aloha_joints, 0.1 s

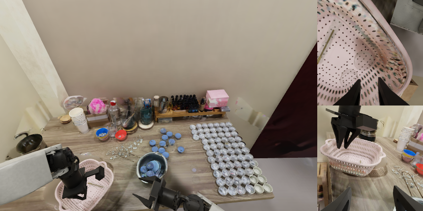R joints -4 -27 47 107 -7 0 20, 411 146 128, 36 93 -10, 92 -33 20, 54. L joints 56 78 -85 -111 15 49 59, 397 364 95, -15 -9 -99, -93 -33 17, 23. Torso joints -310. Base. Camera 156 58 748, 76 1 -64, 0 -100 -2
[0.977, 1.357, -1.491, -1.942, 0.259, 0.852, 1.038, 0.26, -0.064, -0.465, 0.827, 1.859, -0.124, -0.002, 0.350, 0.60, -0.310, 0.000, 0.000, 0.000]

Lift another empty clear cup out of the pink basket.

[0.977, 1.357, -1.489, -1.943, 0.259, 0.853, 1.038, 0.29, -0.064, -0.465, 0.827, 1.859, -0.124, -0.002, 0.350, 0.61, -0.310, 0.000, 0.000, 0.000]
